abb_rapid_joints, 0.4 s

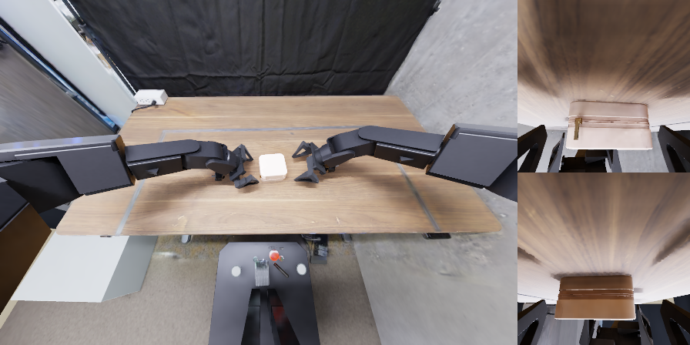R joints -58 44 89 -86 131 -37 -19, 506 -114 45, 3 67 -74, -100 4 0, 100. L joints 55 -39 -90 95 -125 15 28, 496 49 42, 14 -66 -74, 97 22 -1, 99. Torso joints 15. Base. Camera 220 26 507, 50 0 -87, 0 -100 0
T_ROB_R: MoveAbsJ [-58.1,44.2,89.4,-86.2,131.1,-37.3,-18.6], vmax, fine, tool0;
T_ROB_R: g_MoveTo 100.0;
T_ROB_L: MoveAbsJ [54.7,-39.1,-90.4,94.9,-125.0,15.3,27.9], vmax, fine, tool0;
T_ROB_L: g_MoveTo 99.4;
Set_torso [15.1];
Set_base [0.0,0.0,0.0];

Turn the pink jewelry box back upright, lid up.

T_ROB_R: MoveAbsJ [-61.6,44.2,94.4,-85.6,130.8,-36.8,-15.4], vmax, fine, tool0;
T_ROB_R: g_MoveTo 99.5;
T_ROB_L: MoveAbsJ [56.8,-37.8,-92.7,94.9,-124.4,14.6,27.4], vmax, fine, tool0;
T_ROB_L: g_MoveTo 99.7;
